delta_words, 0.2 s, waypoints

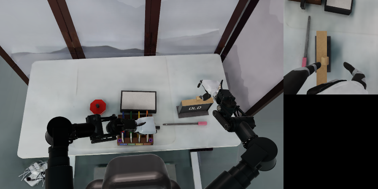R 309 1072 529, -35 94 4, -12 -8 99, 46, tips -32 124 186, -37 184 193, -34 130 137, -57 132 135, -75 133 133. L 52 1157 335, 0 98 -18, 100 1 5, 5, tips 45 135 179, 51 158 186, 48 129 136, 70 131 131, 89 132 128. Camera 1275, 2 90 43, 100 -2 0

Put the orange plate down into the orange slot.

R near 1 tipaway 0 open 5t500501500i500499500 L down 10 cw 1 close 5t500500500i500500500l500500500
